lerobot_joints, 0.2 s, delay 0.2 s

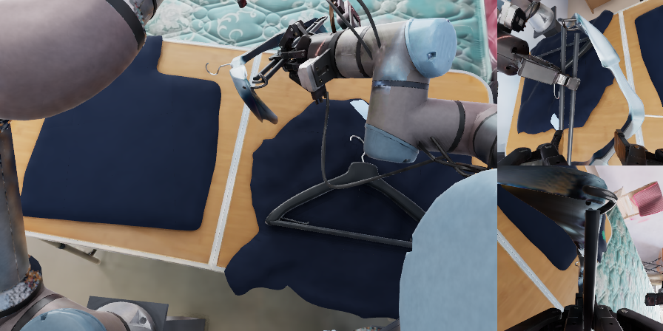R joints 87 -79 126 -170 -46 57, 547 13 224, 42 67 -61, 52 37 77, 9. L joints 73 -51 52 -73 -122 0, 655 65 277, -41 -43 -80, 7 86 -50, 61. Camera 77 -2 782, 39 8 -92, 10 -99 -5
{"right_j1.pos": 87.2, "right_j2.pos": -78.6, "right_j3.pos": 126.5, "right_j4.pos": -169.8, "right_j5.pos": -45.8, "right_j6.pos": 57.3, "right_grip.pos": 10, "left_j1.pos": 72.6, "left_j2.pos": -50.5, "left_j3.pos": 52.3, "left_j4.pos": -73.5, "left_j5.pos": -122.2, "left_j6.pos": -0.5, "left_grip.pos": 70}

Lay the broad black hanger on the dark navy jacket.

{"right_j1.pos": 91.0, "right_j2.pos": -79.4, "right_j3.pos": 126.6, "right_j4.pos": -170.5, "right_j5.pos": -46.8, "right_j6.pos": 59.3, "right_grip.pos": 0, "left_j1.pos": 71.6, "left_j2.pos": -43.7, "left_j3.pos": 40.8, "left_j4.pos": -64.2, "left_j5.pos": -122.3, "left_j6.pos": 1.3, "left_grip.pos": 70}
